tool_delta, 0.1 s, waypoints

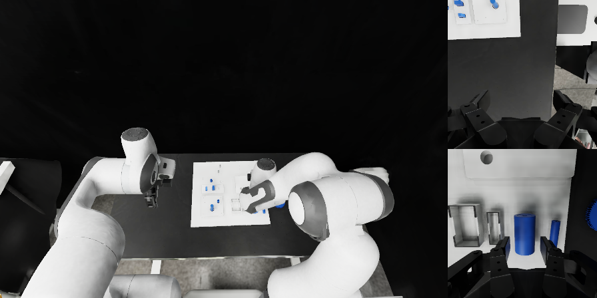R 175 1036 531, 0 100 -1, 100 0 5, 41. L -234 786 438, -1 100 -2, 1 -2 -100, 85. Camera 1093, 2 76 65, 100 -2 0

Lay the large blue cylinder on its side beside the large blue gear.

R505500518499500500499
